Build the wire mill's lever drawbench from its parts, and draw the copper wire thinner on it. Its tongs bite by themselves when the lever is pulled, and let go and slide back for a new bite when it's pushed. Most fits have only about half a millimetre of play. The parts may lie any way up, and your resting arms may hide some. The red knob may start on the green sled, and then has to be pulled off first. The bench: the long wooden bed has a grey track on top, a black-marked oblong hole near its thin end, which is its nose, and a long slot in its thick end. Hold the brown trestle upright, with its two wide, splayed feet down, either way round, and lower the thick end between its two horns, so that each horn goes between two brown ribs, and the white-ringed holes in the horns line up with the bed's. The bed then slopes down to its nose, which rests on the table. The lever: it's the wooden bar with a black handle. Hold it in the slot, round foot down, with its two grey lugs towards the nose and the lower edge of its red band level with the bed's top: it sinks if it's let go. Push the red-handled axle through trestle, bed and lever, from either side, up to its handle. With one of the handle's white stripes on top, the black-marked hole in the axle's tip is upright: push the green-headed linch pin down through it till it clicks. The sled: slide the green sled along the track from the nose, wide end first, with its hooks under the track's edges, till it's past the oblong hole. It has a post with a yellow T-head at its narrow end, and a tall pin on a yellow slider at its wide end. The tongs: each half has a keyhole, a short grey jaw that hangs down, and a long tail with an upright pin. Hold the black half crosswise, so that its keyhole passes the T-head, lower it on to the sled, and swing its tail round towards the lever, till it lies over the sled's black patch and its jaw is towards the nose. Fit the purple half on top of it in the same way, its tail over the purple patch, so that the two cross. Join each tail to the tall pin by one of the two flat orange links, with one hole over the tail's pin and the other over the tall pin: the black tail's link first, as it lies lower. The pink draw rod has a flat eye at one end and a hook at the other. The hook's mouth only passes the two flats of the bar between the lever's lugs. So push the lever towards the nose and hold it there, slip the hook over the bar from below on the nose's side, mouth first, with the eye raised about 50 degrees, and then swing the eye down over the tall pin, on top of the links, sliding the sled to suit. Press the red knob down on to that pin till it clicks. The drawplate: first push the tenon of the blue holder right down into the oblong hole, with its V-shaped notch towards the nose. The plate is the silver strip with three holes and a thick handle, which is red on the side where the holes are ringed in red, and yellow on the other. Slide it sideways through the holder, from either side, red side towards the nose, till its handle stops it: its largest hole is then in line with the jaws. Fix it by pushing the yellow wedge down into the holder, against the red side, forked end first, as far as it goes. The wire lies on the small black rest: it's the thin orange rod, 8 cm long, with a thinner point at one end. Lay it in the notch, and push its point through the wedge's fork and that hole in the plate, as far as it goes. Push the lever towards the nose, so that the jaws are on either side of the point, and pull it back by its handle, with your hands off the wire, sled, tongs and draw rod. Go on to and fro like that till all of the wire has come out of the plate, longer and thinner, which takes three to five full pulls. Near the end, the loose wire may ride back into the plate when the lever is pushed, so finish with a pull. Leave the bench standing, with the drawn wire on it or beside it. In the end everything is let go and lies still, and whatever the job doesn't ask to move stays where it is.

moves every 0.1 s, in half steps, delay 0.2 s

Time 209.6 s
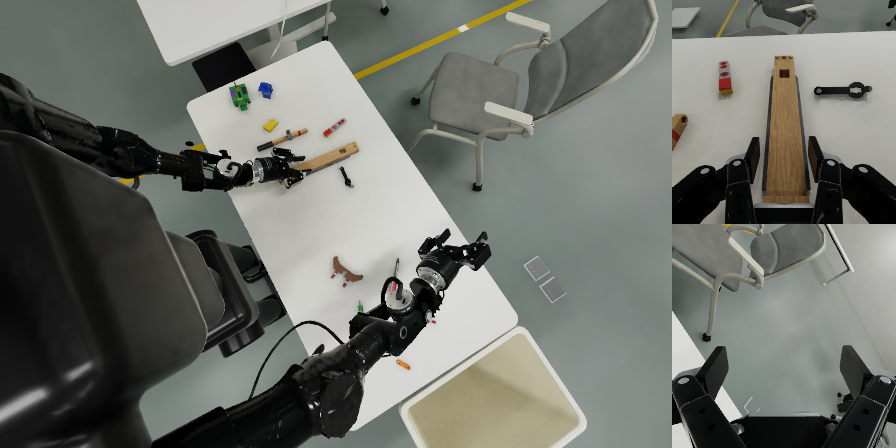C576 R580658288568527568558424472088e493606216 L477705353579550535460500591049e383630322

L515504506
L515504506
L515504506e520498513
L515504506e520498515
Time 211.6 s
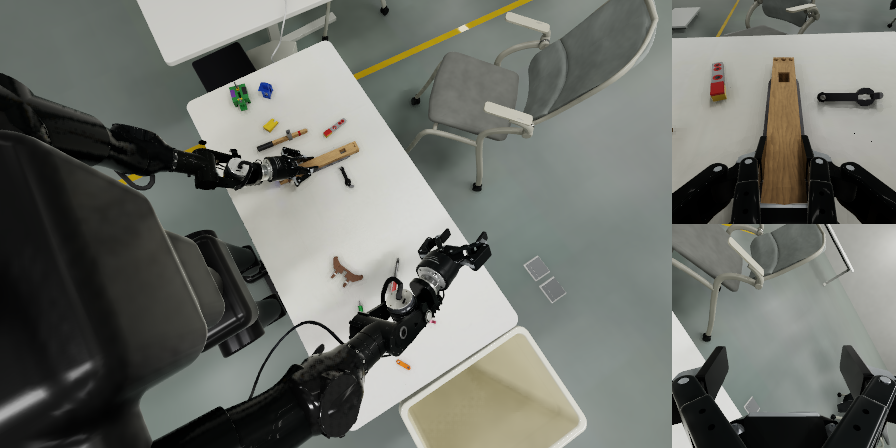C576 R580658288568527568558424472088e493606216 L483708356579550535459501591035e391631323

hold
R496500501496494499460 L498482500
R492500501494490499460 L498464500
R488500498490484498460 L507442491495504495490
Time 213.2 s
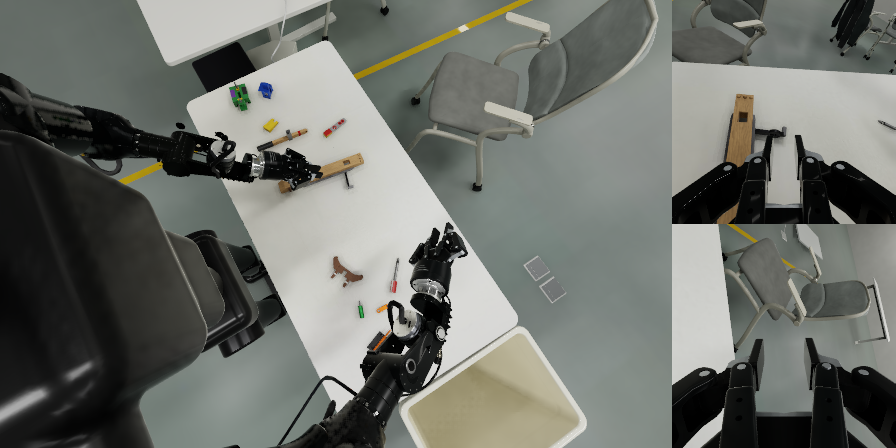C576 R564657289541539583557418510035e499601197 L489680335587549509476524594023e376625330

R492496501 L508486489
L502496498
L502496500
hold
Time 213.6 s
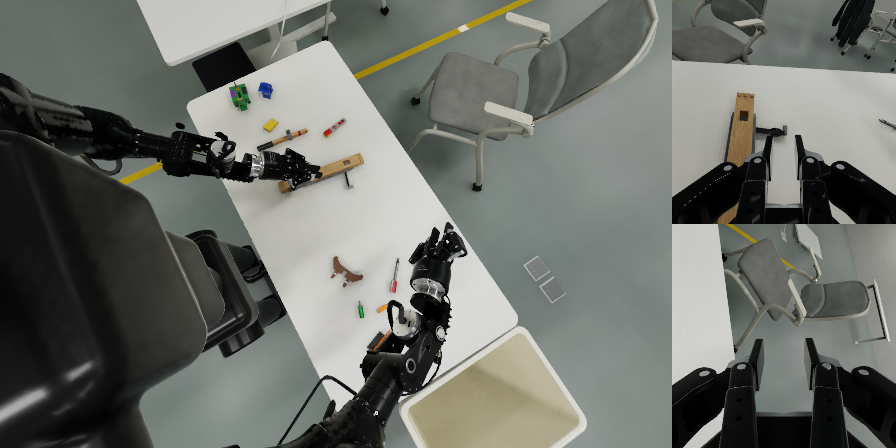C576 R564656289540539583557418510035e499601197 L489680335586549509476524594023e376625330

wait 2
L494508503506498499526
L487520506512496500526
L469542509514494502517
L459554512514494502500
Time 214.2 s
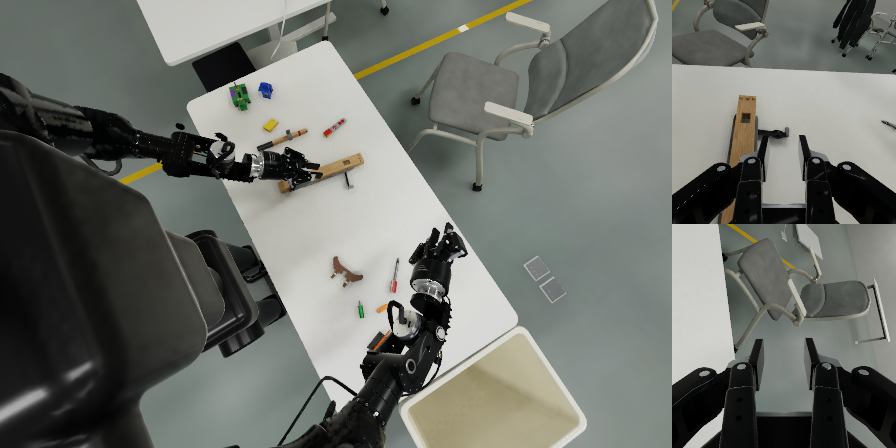C576 R564656289540539583557418511035e499601197 L488681336587548511476521595038e376625329

L465546509510496502500
L473542510509496503500
L477540511510496500500
L477542510510496500500
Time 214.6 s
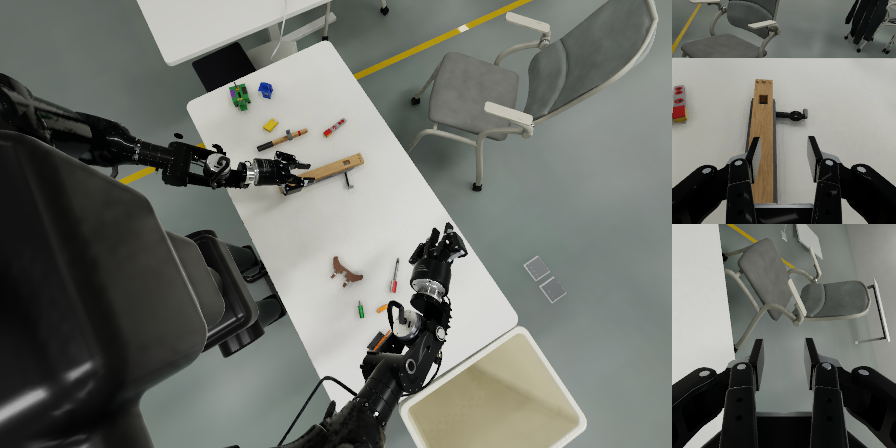C576 R564656289540539583557418511035e499601197 L482689339586548519472512595048e375626326

L486526504506498501500
L497520505504498501500
L503520508506498501500
L503520506506498501500
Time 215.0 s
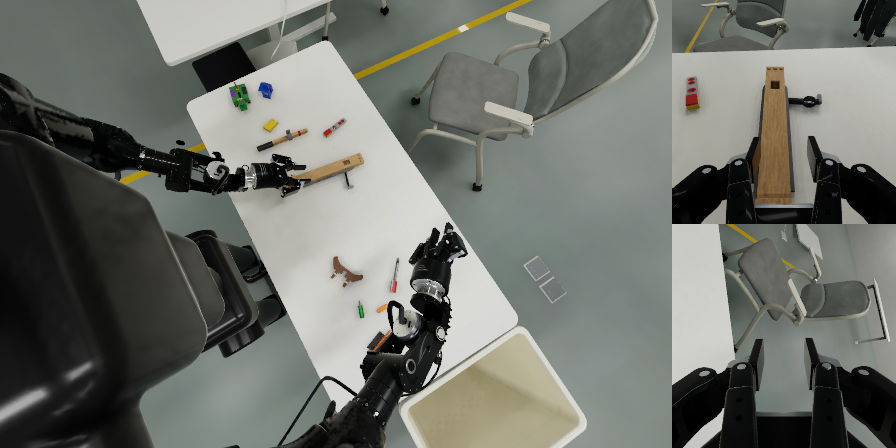C576 R564656289540539583557418511035e499601197 L478696341585547524470506595048e376628324

L505514503504498499500
L505512503504498499500
L505512503504498499500
L505512503504498499500
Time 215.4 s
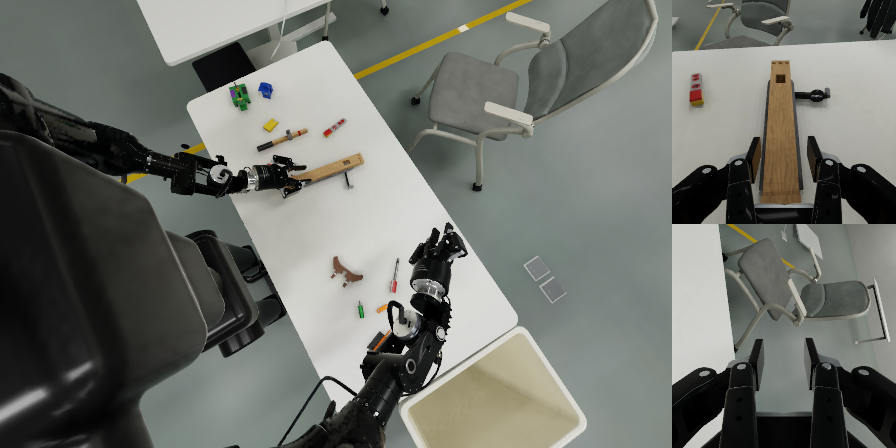C576 R564656289540539583557418511035e499601197 L478700342584547527468502595048e379629323

L505512503504498499500
L504508501
Le508498511
Le504496512
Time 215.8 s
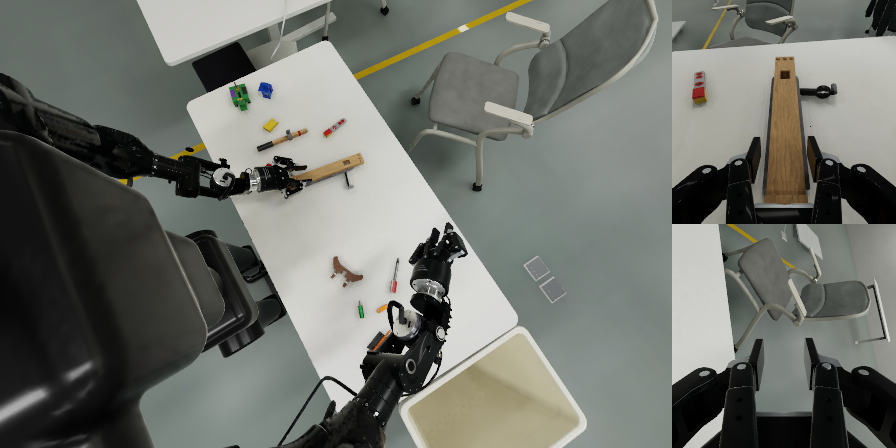C576 R564656289540539583557418511035e499601197 L479702343584546529467500594048e381630322

L503496504
hold
hold
hold
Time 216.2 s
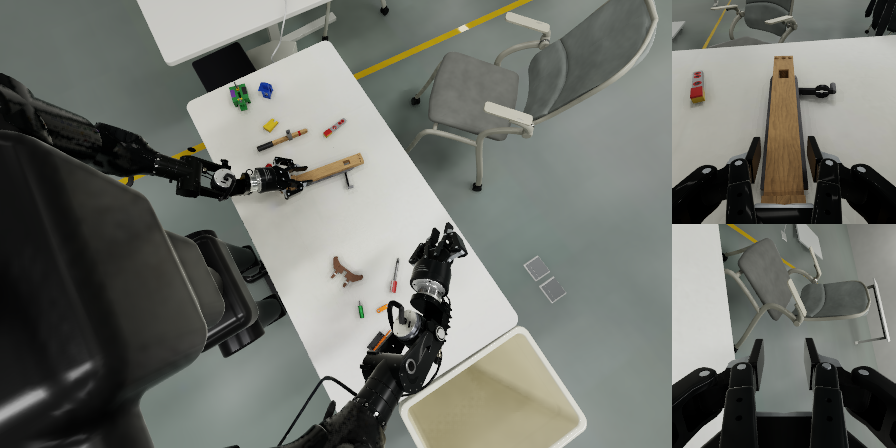C576 R564656289540539583557418511035e499601197 L479702343584546529467500594048e382630323

hold
L506502501
L510504502502500500500
L512502500
L512502500
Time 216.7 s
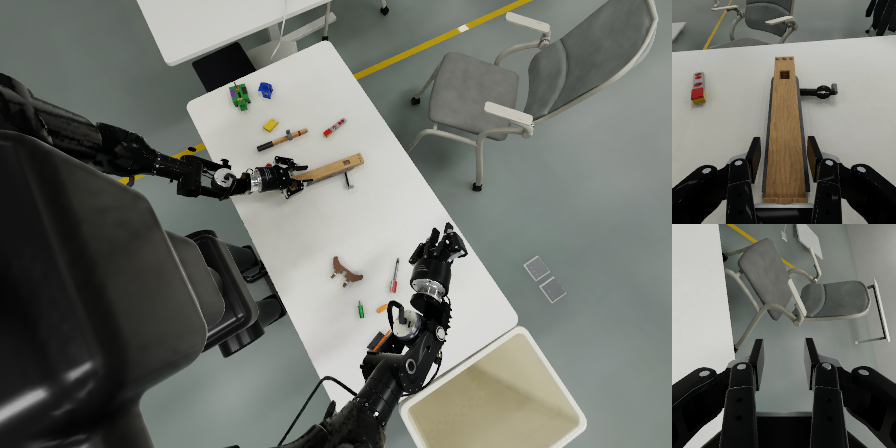C576 R564656289540539583557418511035e499601197 L479702343584546529467500594048e382630323

L512506502502502500500
L510506502
L512504502
L512504502
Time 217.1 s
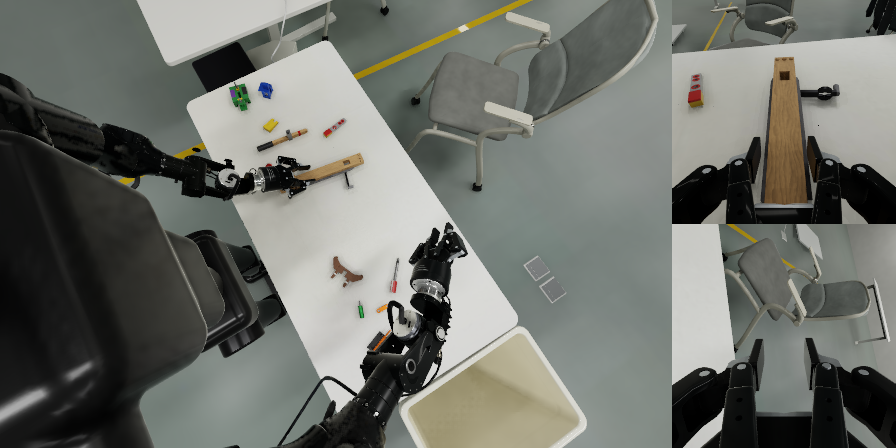C576 R564656289540539583557418511035e499601197 L481703344584545530467498594048e385630323

L515506504e522500511
L515506504e522498511
L513504506
L507504505500500502500
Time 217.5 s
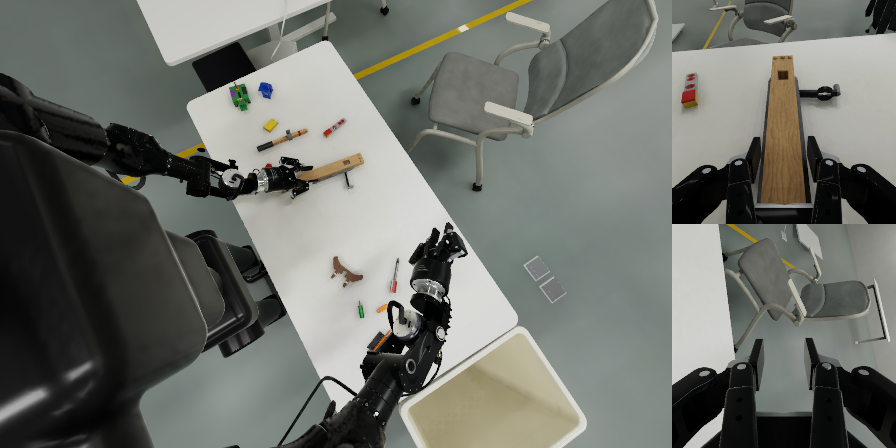C576 R564656289540539583557418511035e499601197 L483705344584545529467499595048e388631323

L504504499
hold
hold
hold
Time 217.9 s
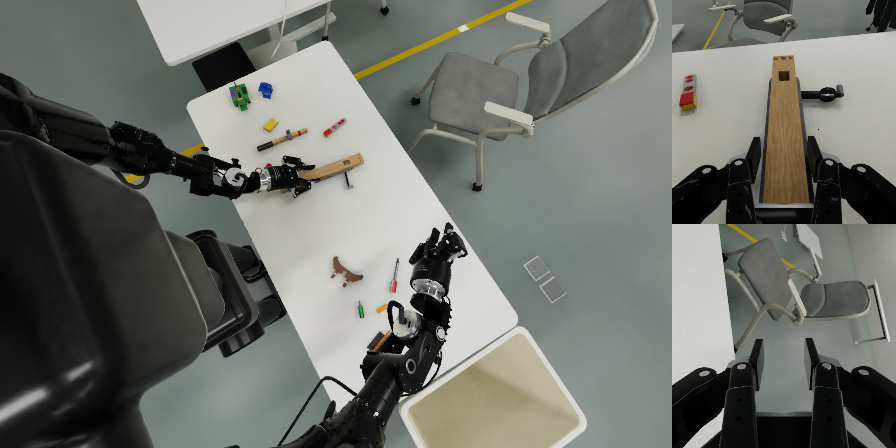C576 R564656289540539583557418511035e499601197 L485705345584546530468498595048e391631324

L500500500500500500475
L500500500500500500475
L500500500500500500483
L500500500500500500488
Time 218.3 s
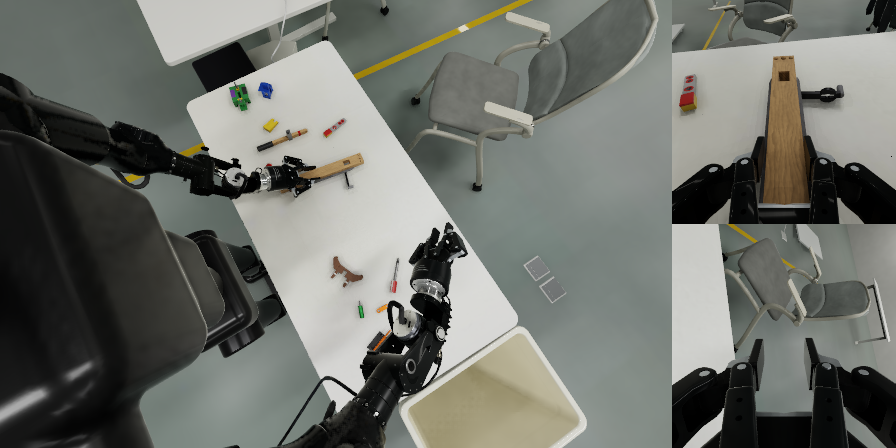C576 R564656289540539583557418511035e499601197 L485705345584546529468498595038e391631324

L500500500500500500488
L500500500500500500488
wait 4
R496500501498494498500 L500482500
R492500501496488499500 L500464500
R486498498493484497500 L501440496497502496490
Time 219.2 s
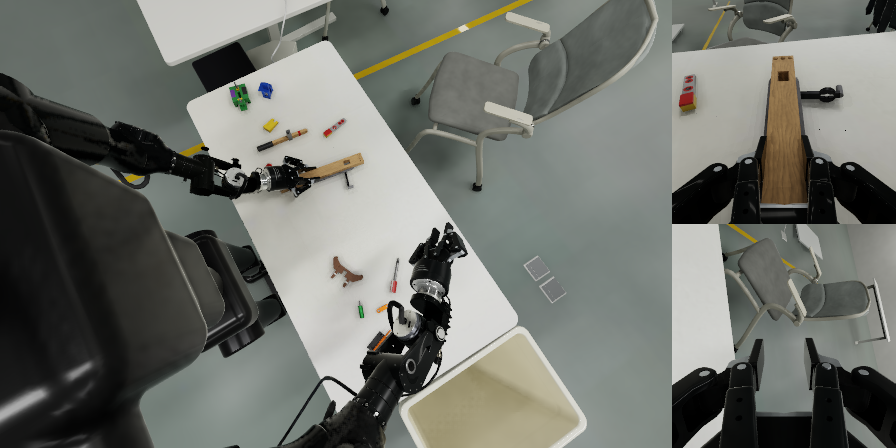C576 R563656289539539583556418512035e500601197 L485705345584546529468498595035e390630325

R478494499491480495500 L503428491493504495490
R484496498495484497500 L502448498493504495490
R480492499497484494500 L506454487491506495490
R467494499493480495500 L511446468485510496490
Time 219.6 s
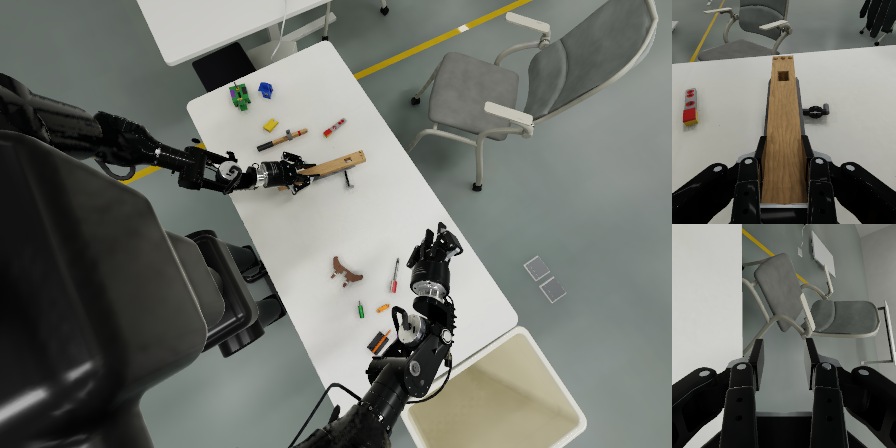C576 R559657289531542585553418521035e501599197 L485696343584547527469501595035e384628328

R465492499493480495500 L517438463485512492490
R464490499495480495500 L515444465485510494490
R453492499495476495500 L516448459485508494490
R457490498495478495500 L520448457487508494490
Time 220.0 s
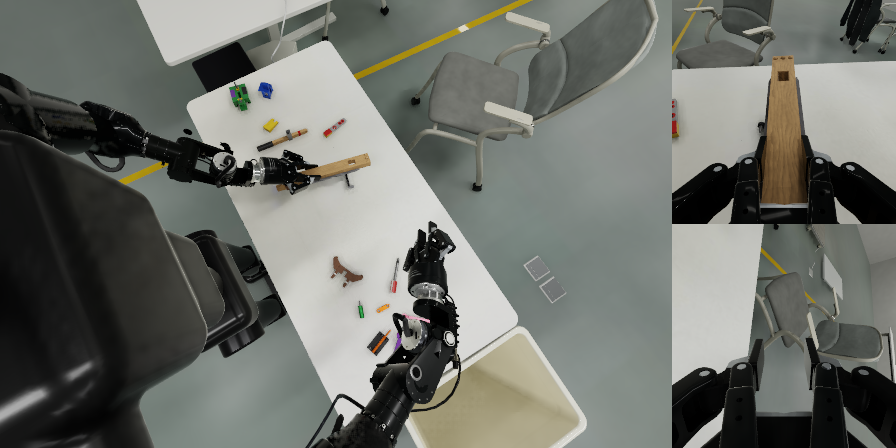C576 R552656289520545587546417532035e502597194 L487686337587547516476512596035e379625332

R455490499497480494500 L519452455485510496490
R449490500497476494500 L521448450485510494490
R451494499497478496500 L521450454487508494490
R452492501497478496500 L521452452485508494490
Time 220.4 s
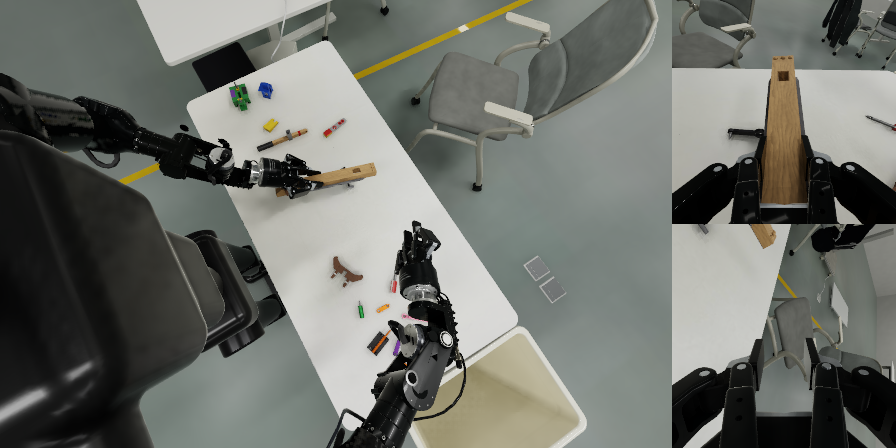C576 R542654289507547588537417542035e503594191 L490678327588547505483523596035e378624333

R442492505497474494500 L525450448483510494490
R452494505499480494500 L523454454487510496490
R451496507499478496500 L523456454487510496490
R443498509499472496500 L523456452483510494490
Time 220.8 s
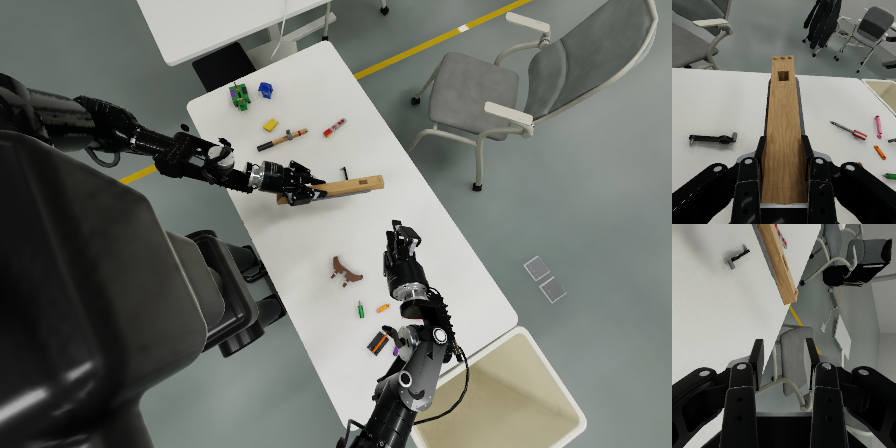C576 R531654289494549587526417549035e503592189 L494670317589546494489534593035e379624334

R461496508499482496500 L517464465487508494490
R466498513502484498500 L514470474489506496490
R462500514501480496500 L514472474488508498490
R472500512502484498500 L515472478491506497490
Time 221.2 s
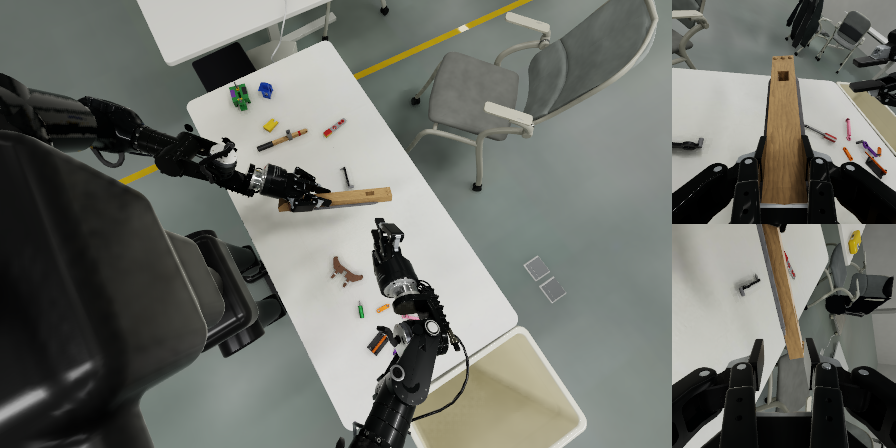C576 R522653290482550585516417553035e504592190 L497665309589544484495543590035e381624334

R476500514502486498500 L512476486493504497490
R478504513502486498500 L510480486491504497490
R478502513502488500500 L510480488491504497490
R484502513502490500500 L509484491493504497490
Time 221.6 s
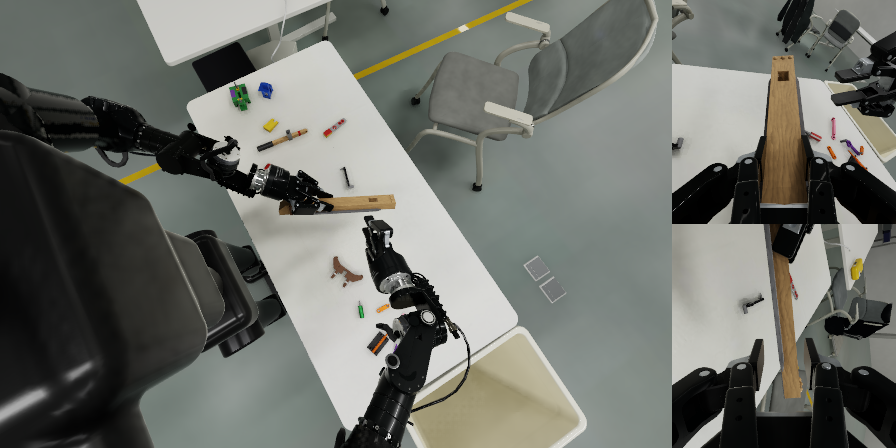C576 R517654291475551583509416554035e504592193 L498662305588543478498548588035e383624334

R486502512502490498500 L507486493495504497490
R488502512502492498500 L505486495
R491502509 L506488497497502496490
R491502507500494500500e505490519 L506488497
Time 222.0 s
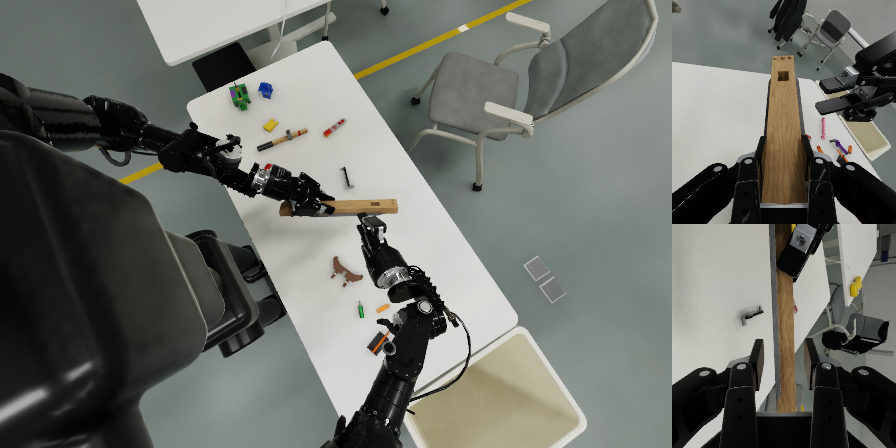C576 R513655293469550581504416554035e504593196 L499660303587541474501552585035e384624335

R489502508500492500500e506488523 L506490499498500498490
R495498509 L504490501
R495498509 L504490501
R495500505502496500500 L504490501
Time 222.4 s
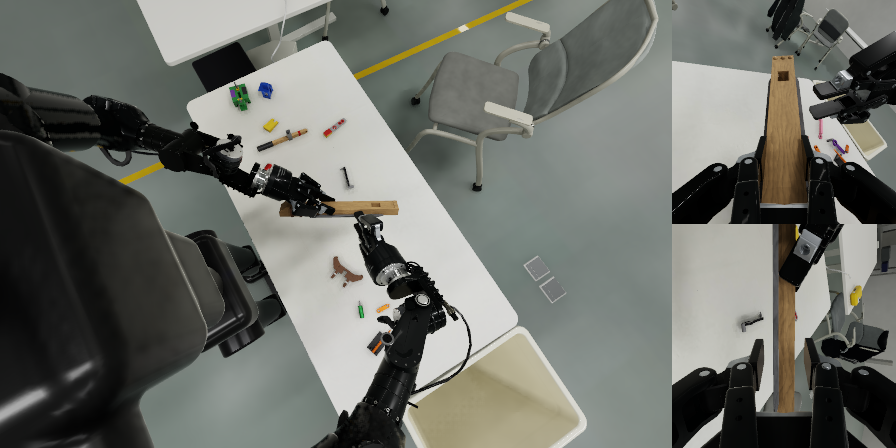C576 R511655294466550579501416554035e505592199 L499660302587541472502553585035e384624335

R497500505 L504490501
R499500504 L504492499
R498498502 L502496500
hold
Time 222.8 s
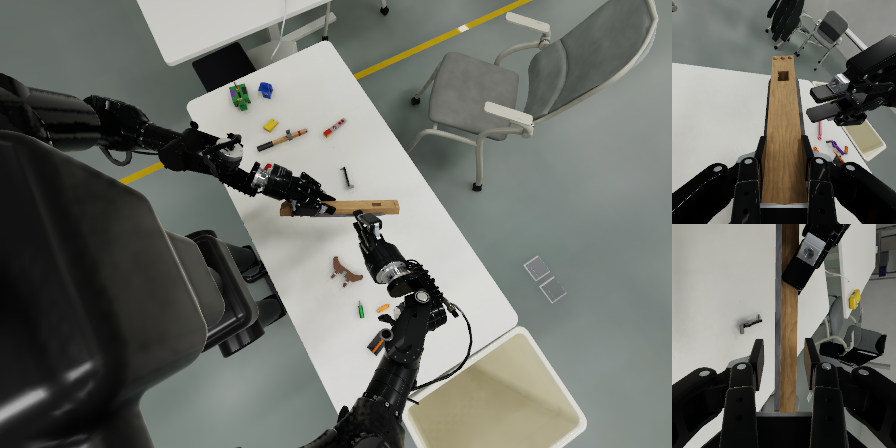C576 R510656295464550579499415553035e505592201 L500659302587541472502553585035e384624335

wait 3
R497502507
R496504511498500500500
R496504511
R498504510
R498508510496502501500
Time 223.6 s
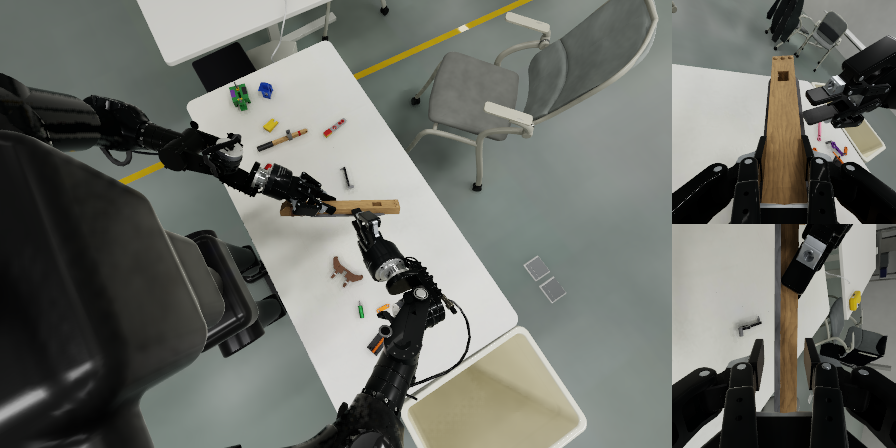C576 R510656296464550579500416554035e505592202 L500659302587540472502553584035e384624335

R499506508
R497504509
R498506510498500500500e503492520
R497508509e503490520
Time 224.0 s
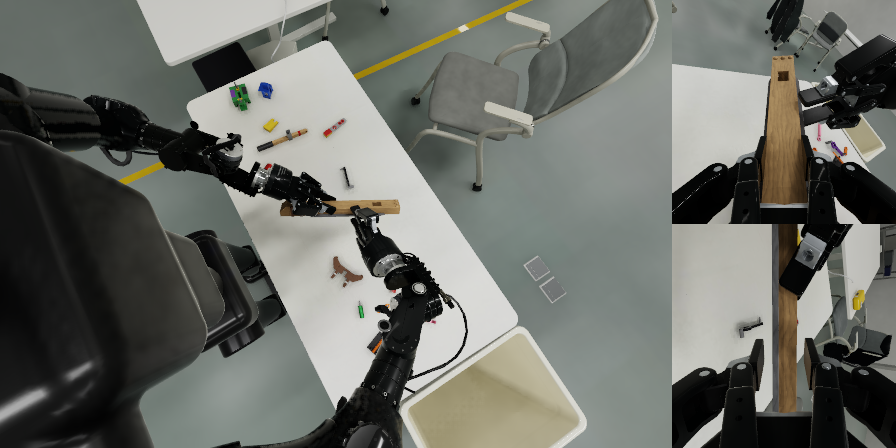C576 R509657298464551578500416555035e504592204 L500659302587540472502553584035e384624335

R500504510498500500500
R500506510
R499506508
R497508509498500500500
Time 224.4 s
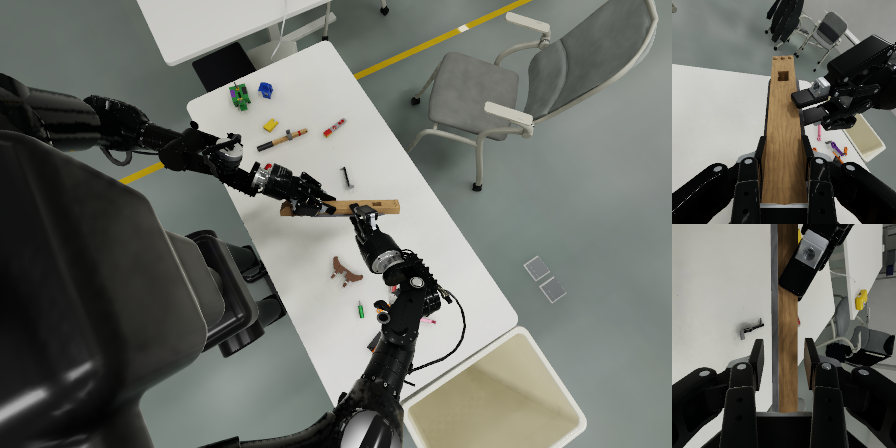C576 R508658300464552577501417556035e505592206 L500659302587540472502553584035e384624335

R495510509
R495506507
R497506507
R497508509
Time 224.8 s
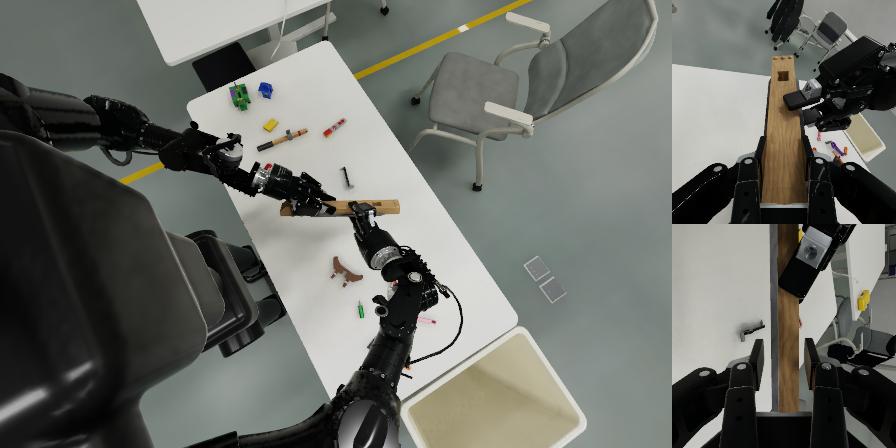C576 R508659301464552577501418557035e504592208 L500659302587540472502553584035e384624335

R497508507
R499506504
R501506504e501494510
R498504502e501492508
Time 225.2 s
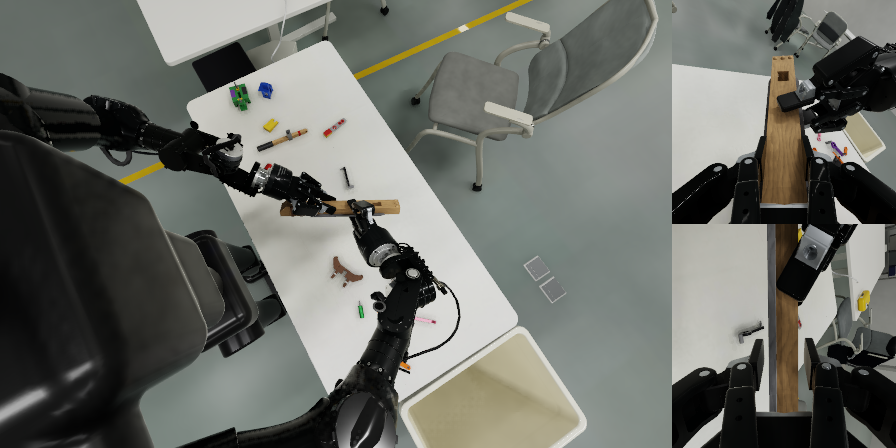C576 R507660303464552577501418557035e504593210 L500659302587540472502553584035e384624335

hold
hold
hold
R502500500500502500474
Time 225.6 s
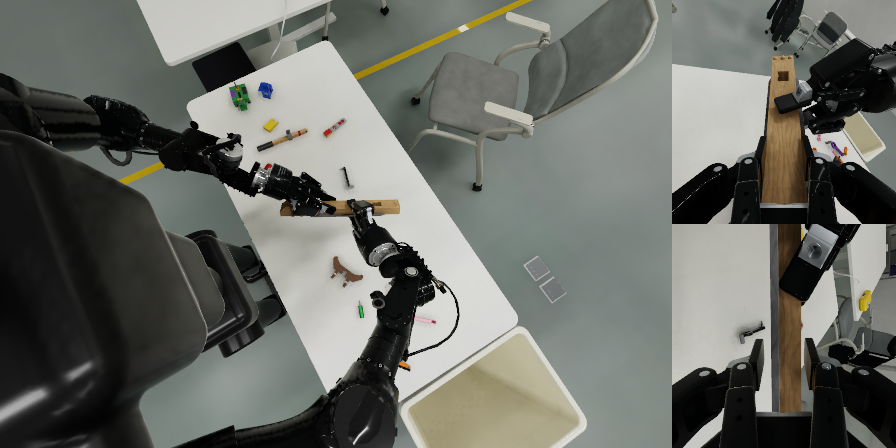C576 R507661303464553577501418557035e504592211 L500659302587540472502553584035e384624335

R500500500500502500474
R502500498500500500484
R502502500500500500489
R502502500500500500489
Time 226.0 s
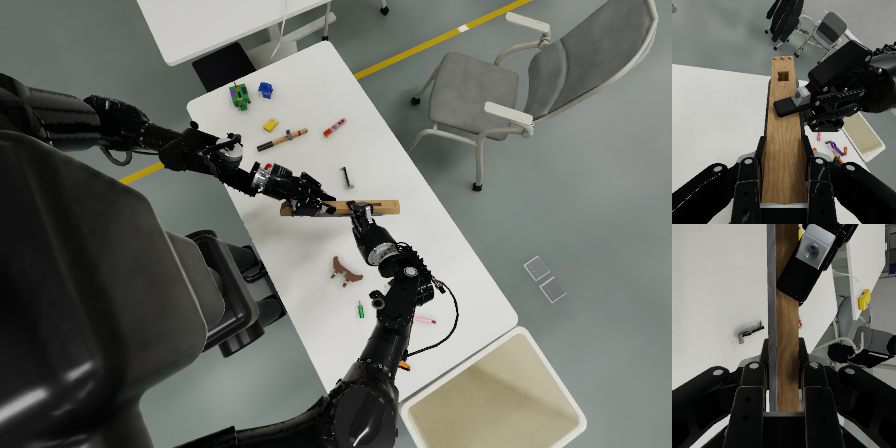C576 R507661303464552577501418557021e504592211 L500659302587540472502554584035e384624335

R500502500498500500489
hold
hold
hold
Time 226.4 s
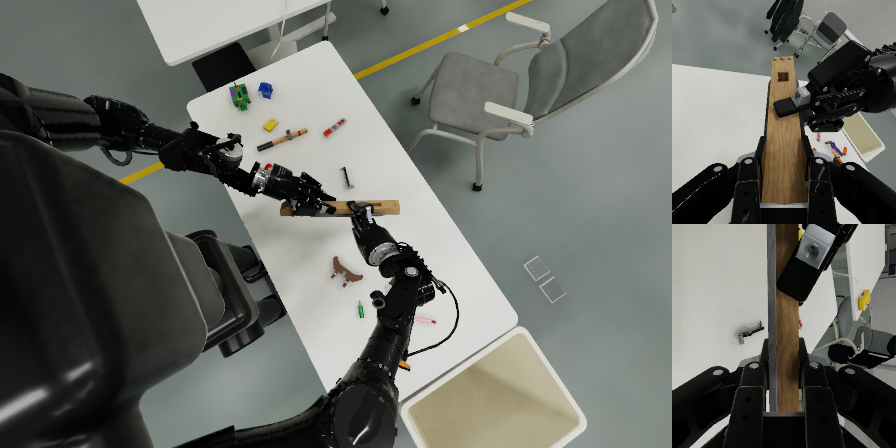C576 R507661303464552577502418557022e504592211 L500659302587540472502554584035e384624335

hold
L500500500500500500514
L500500500500500500510
L500502500500500500507
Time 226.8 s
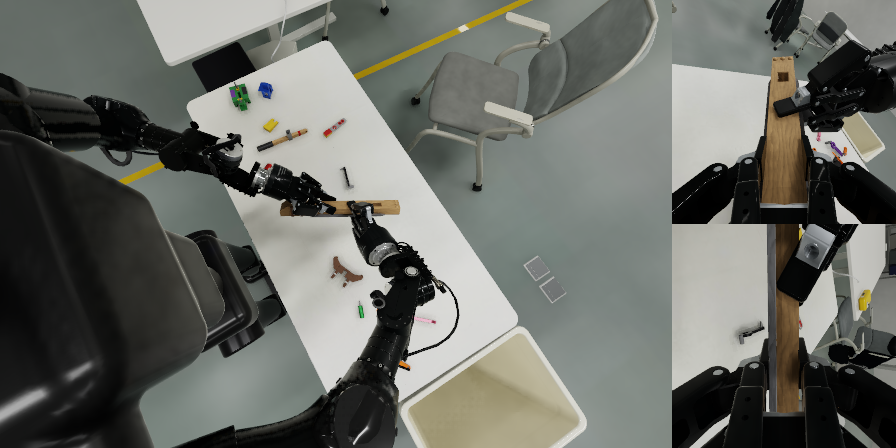C576 R507661303464553577501418557022e504592212 L500658302587540472502554584036e384624335

R499492506 L498506500
R499492504 L498506500
R499494504 L498504498
R500496502
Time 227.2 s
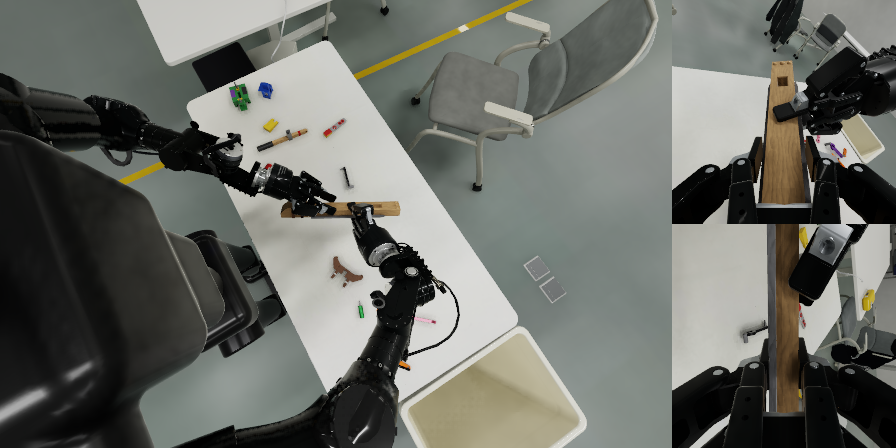C576 R507662303464554576501419558022e504592212 L500658302588539472503554584044e384624335

hold
L482494505
L467486509
L452480517
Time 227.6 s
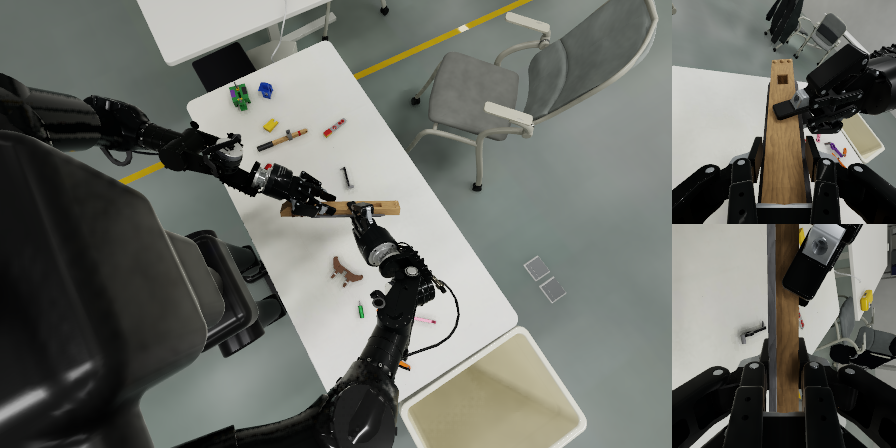C576 R507661303464553577501418557022e504592212 L500658302588539472503554584044e383624335

L448482518
L452484517
L471492510
L477492510
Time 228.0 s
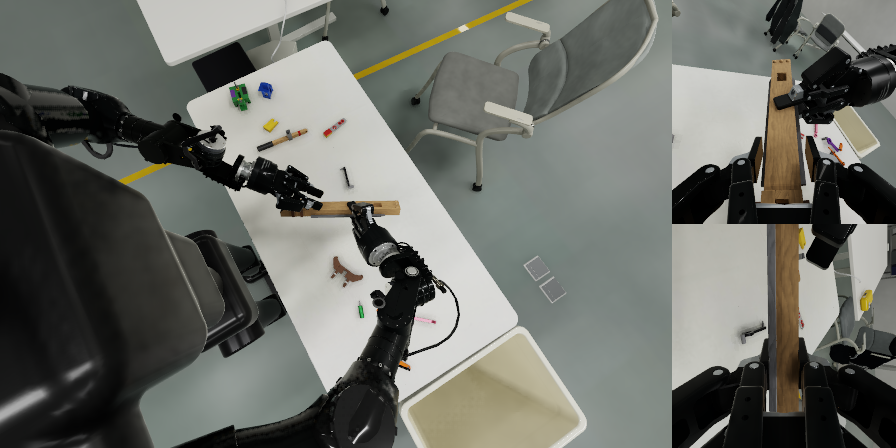C576 R507661303464553577501418557022e504592212 L491654305587539472503554584044e376620337

L477488508
L477490508
L481494507
L483494507
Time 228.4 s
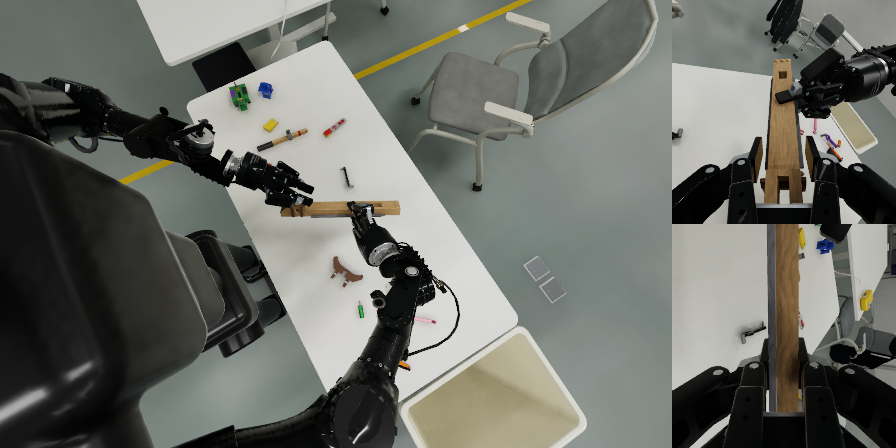C576 R507661303464553577501418557022e504592212 L486652306587540472503554584044e371617339

L485492506
L487492506
L487494506
L488496504
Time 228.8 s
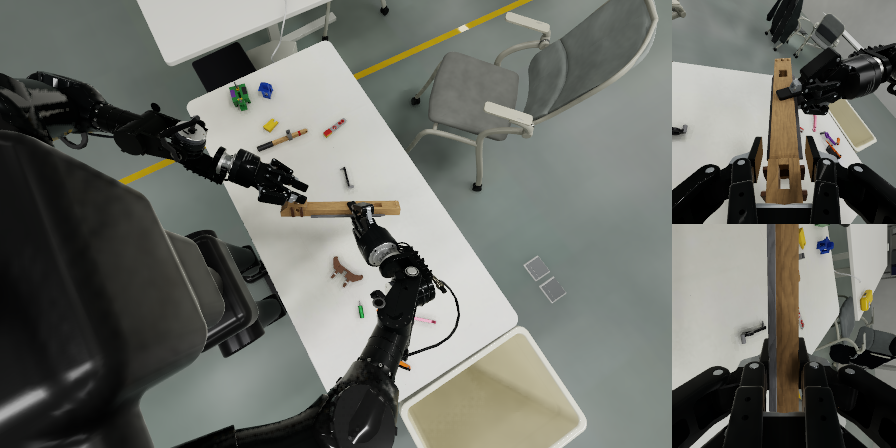C576 R507661303464553577501418557022e504592212 L483651307587540472503554584044e368614340

L494498501
L498498500
hold
hold
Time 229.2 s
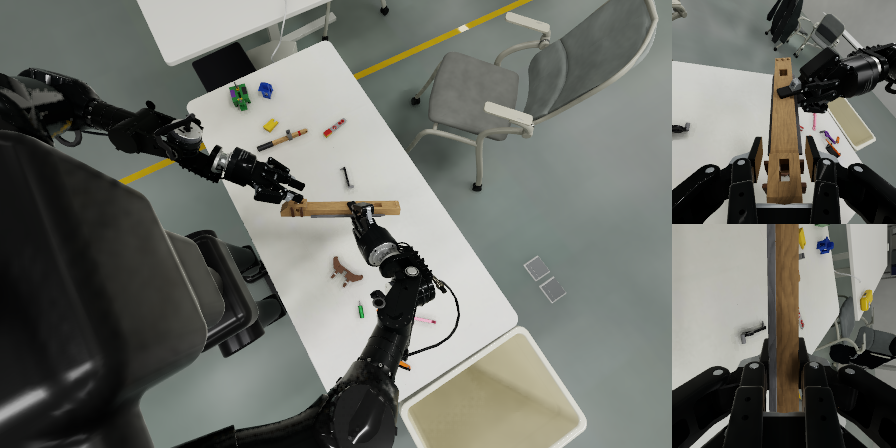C576 R507661303464553577501418557022e504592212 L481650308587540472502554584044e366613340

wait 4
R512510496498506500490 L500498502500500500517
R521520491496512501490 L500498500500500500517
R526536488494520503490 L500500500500500500512
R529546490493526505490
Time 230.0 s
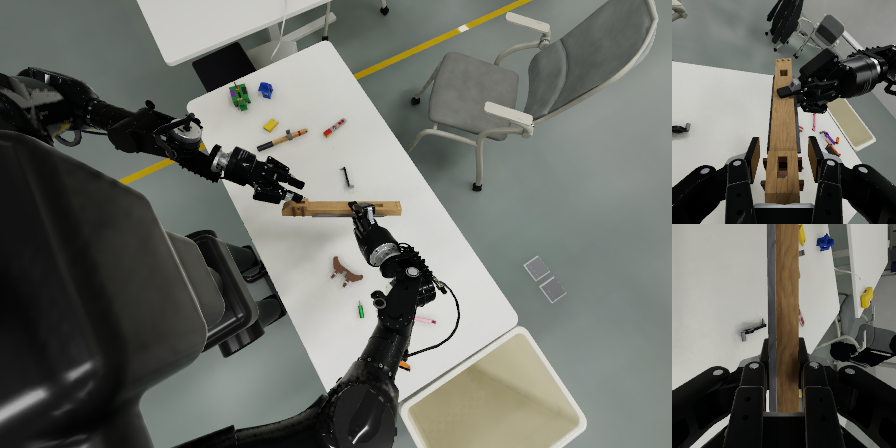C576 R509662303466553577503418558022e503593211 L481650308587540472502554584054e366613340

R522548497495530509490
R509546507498532512490
R496538511500532516490
R486528512503532520490
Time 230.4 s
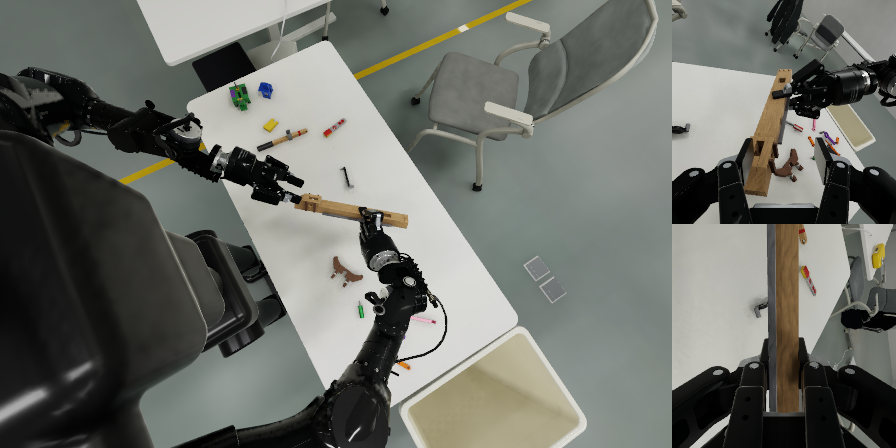C576 R515669302478555580515420559022e502596210 L481650308587540472503554584061e366612340

R477518511505530521490
R477512508508528523490
R476506504508526525490
R478502501508526525490
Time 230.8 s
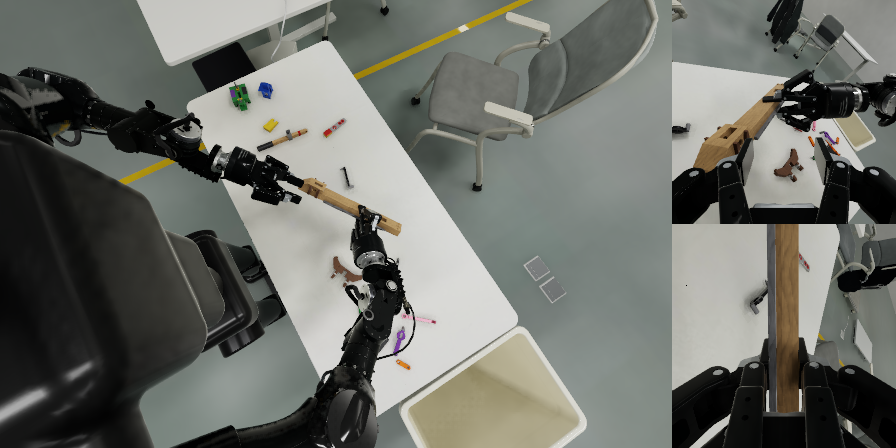C576 R514674306492550586541423549022e499602207 L481650308587540472502554584061e366612340

R476496502510524525490
R476494502512524525490
R476492500512524526490
R473490498512524528490
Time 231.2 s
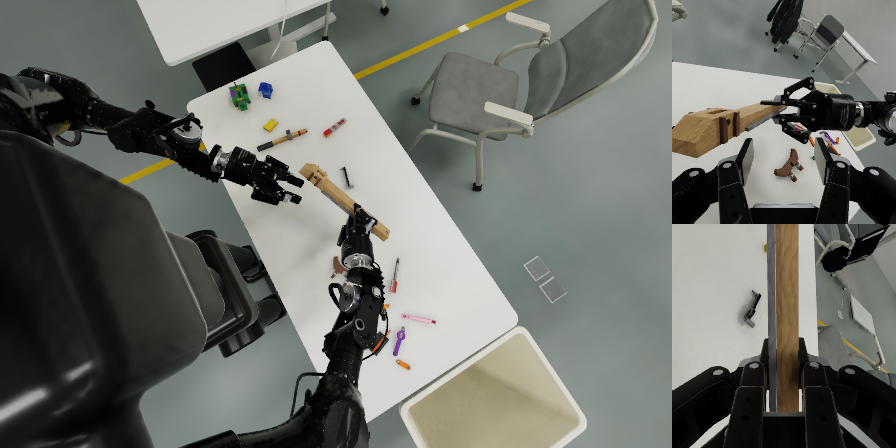C576 R511673307501543590562429533022e496607202 L481650308587540472502554584061e366612340

R475488496512522528490
R475488496512520528490
R479488495514520526490
R479488495514520528490
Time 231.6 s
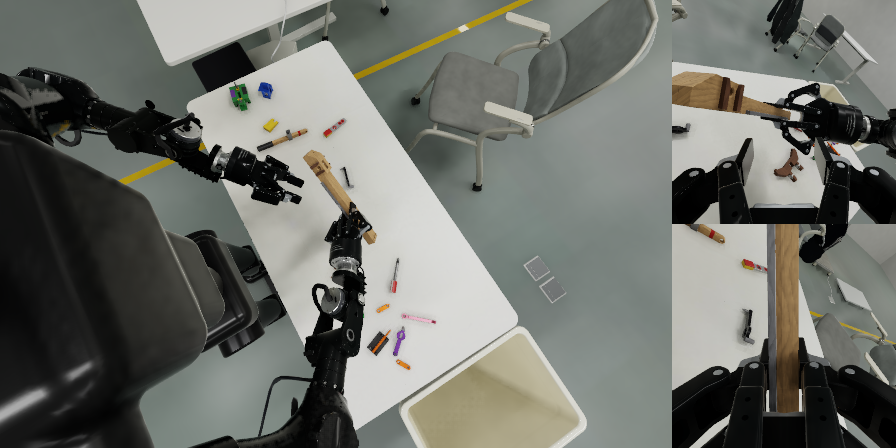C576 R508670307509536593579440515022e492611197 L481650308587540472502554584061e366612340

R479488493514520528490
R479486493514518528490
R479488493515518530490
R481488495516518528490
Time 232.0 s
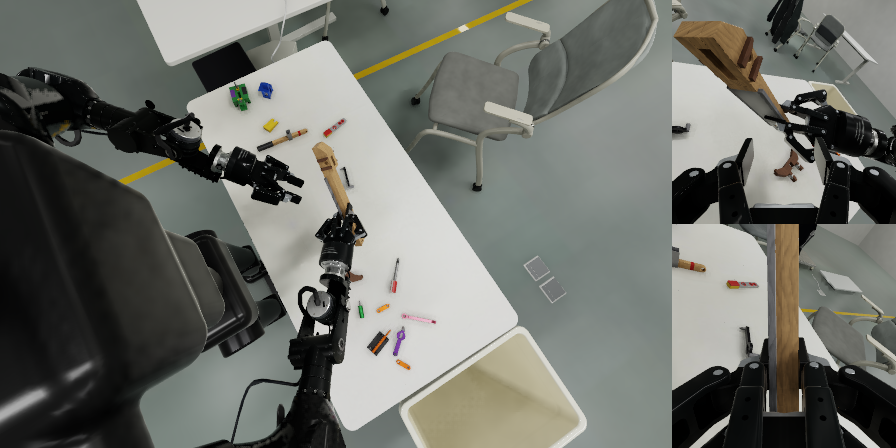C576 R506666306518528594590456496022e487614193 L481650308587540472502554584061e366613340

R481488495516518528490 L504500499499500494500
R481488495517516530490 L506500499498500488500
R485490494518516528490 L512506498499500480500
R487492496518516528490 L518508497498498474500
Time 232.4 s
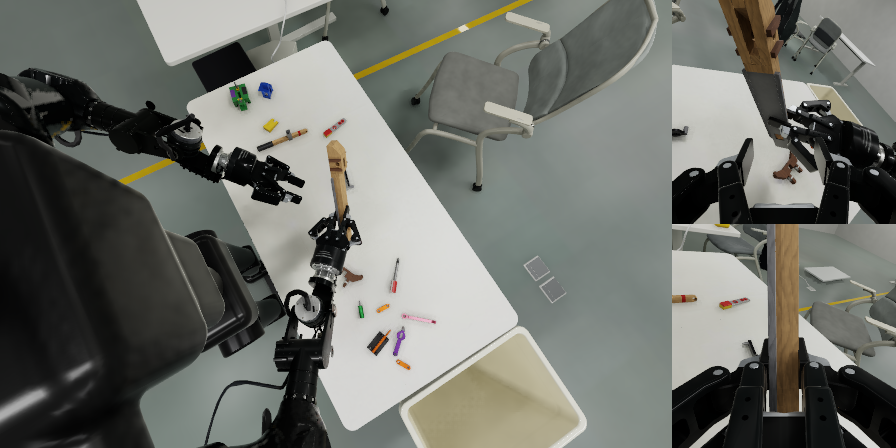C576 R505664304526522594595476479022e482618191 L482650308589537472504554584061e366613339

R487496496516512526490 L530512496498498470500
R488496498515510522490 L540514494497498468500
R490496498513510518490 L544512495497498468500
R491498497511510517490 L544508493498496470500
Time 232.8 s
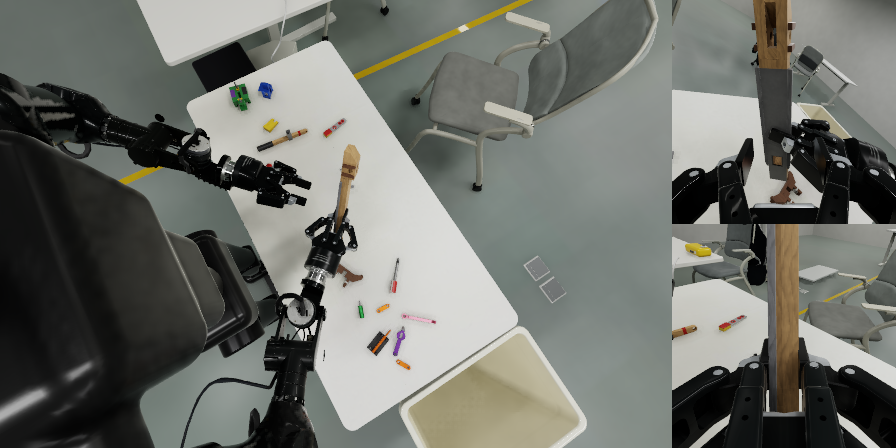C576 R504662302534517593594497466022e477621189 L486651307594518472515553584061e368618335

R492498501508504511490 L528504496497498482500
R490498503507502509490 L523500494498500486500
R494498501507502509490 L526498498500498484500
R492498501505502507490 L524500496500498486500
